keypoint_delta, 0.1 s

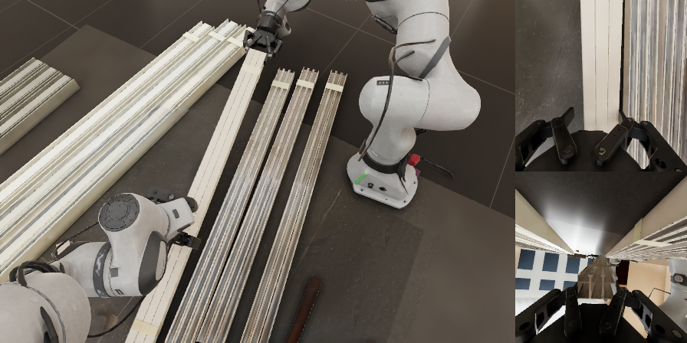R -6 749 848, -31 20 -93, 95 12 -29, 64. L -222 823 220, 4 99 13, 95 0 -31, 88. Camera 886, 0 88 47, 100 0 0

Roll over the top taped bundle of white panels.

R500490503544471482453504515 L496501500495500500504500498
